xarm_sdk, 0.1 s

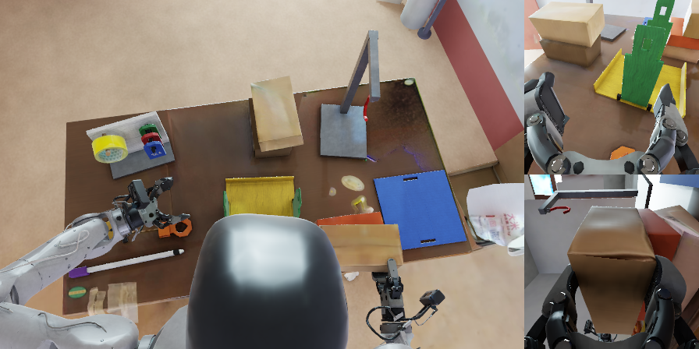R 270 -330 129, 99 12 0, 0 -1 -100, 76. L 384 234 171, 53 -84 -6, -85 -53 0, 99. Camera 74 -3 1224, 35 2 -93, 10 -99 1
right.set_servo_cartesian([270.2, -329.6, 129.0, -90.3, -0.3, -83.1])
right.set_gripper_position(533)
left.set_servo_cartesian([383.7, 234.3, 170.6, 178.7, -86.8, -56.5])
left.set_gripper_position(699)

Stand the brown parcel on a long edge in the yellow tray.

right.set_servo_cartesian([270.5, -329.0, 132.6, -90.2, -0.3, -83.1])
right.set_gripper_position(247)
left.set_servo_cartesian([383.8, 234.2, 170.9, 179.2, -86.8, -57.1])
left.set_gripper_position(705)
